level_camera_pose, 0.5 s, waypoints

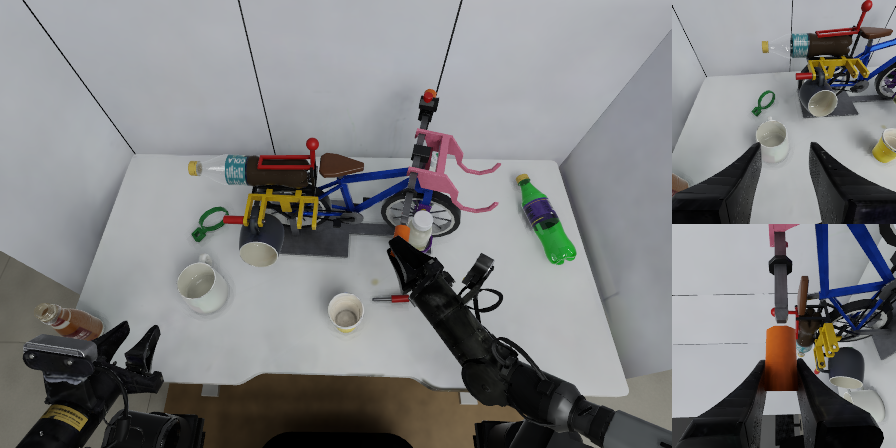R 90 549 262, -53 1 85, 1 100 0, 23. L -295 558 134, 13 49 86, 99 -1 -14, 40. Camera 850, -1 87 49, 100 1 0
R523637316447501585501600500023 L426639284513549586599499486040

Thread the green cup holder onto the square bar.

R523637314448501586500600500009 L426639283513549586599499486040
